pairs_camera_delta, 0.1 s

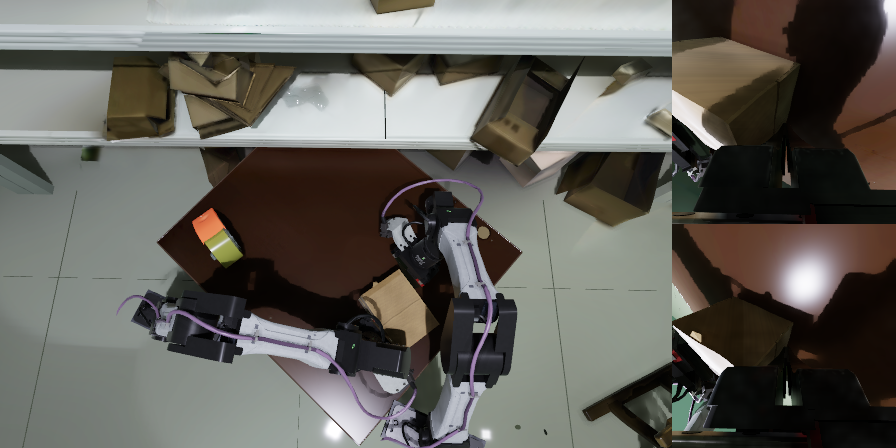R 167 140 1017, -43 46 78, 63 -47 62, 0. L 82 228 993, 40 5 92, -65 72 24, 0. Camera 1039, 0 -29 -96

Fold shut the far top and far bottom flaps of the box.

R: position x=+22 y=-15 z=-3 rotation rx=-0.6 ry=-0.3 rz=+0.4 | L: position x=-23 y=+4 z=-8 rotation rx=-2.3 ry=+0.7 rz=+0.2 grip=+13
